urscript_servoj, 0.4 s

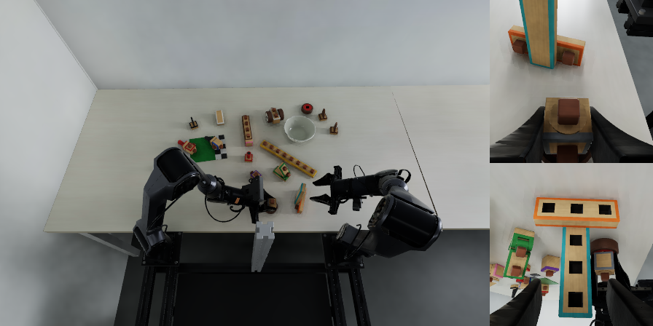R joints -26 77 -22 48 65 43, 172 -217 117, 18 67 -72, -97 25 -2, 51. L joints -52 116 -33 44 -49 -11, 153 -70 41, 0 -84 -54, -100 -2 2, 31. Camera -170 16 934, 48 1 -88, 2 -100 0
servoj([-0.4521, 1.3404, -0.3850, 0.8449, 1.1272, 0.7552]) # right
rq_move(125) # right
servoj([-0.9085, 2.0237, -0.5776, 0.7755, -0.8551, -0.1960]) # left
rq_move(176) # left

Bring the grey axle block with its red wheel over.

rq_move(122) # right
servoj([-0.9052, 2.0693, -0.5976, 0.7493, -0.9152, -0.1540]) # left
rq_move(255) # left
